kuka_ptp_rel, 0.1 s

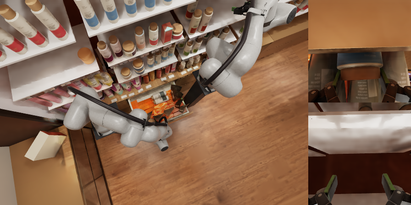R joints -55 -75 -17 -173 41 122 102, 246 -680 393, 85 0 -53, -1 100 -1, 91. L joints -133 79 1 -91 40 123 11, -167 117 -285, 77 3 -64, -4 100 0, 76. Camera -318 148 1120, 23 -9 -97, -38 -92 -1

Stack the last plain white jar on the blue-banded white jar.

L: PTP_REL {A1 0.07, A2 -0.83, A3 0.06, A4 -0.92, A5 0.08, A6 0.11, A7 -0.01}
L: GRIP(35.7)
